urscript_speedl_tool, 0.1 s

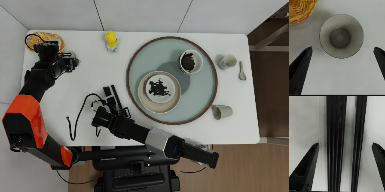R -87 819 61, -15 92 35, 93 1 37, 71. L -319 760 295, 0 82 58, 100 1 0, 86. Camera 853, 5 98 17, 100 -5 0

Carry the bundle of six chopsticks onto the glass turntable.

speedl(in_tool([-0.005, 0.004, 0.016, 0.00, 0.00, 0.00]), a=5) # right
rq_move(50) # right
speedl(in_tool([0.000, 0.000, -0.004, -0.01, 0.07, 0.01]), a=5) # left
rq_move(7) # left
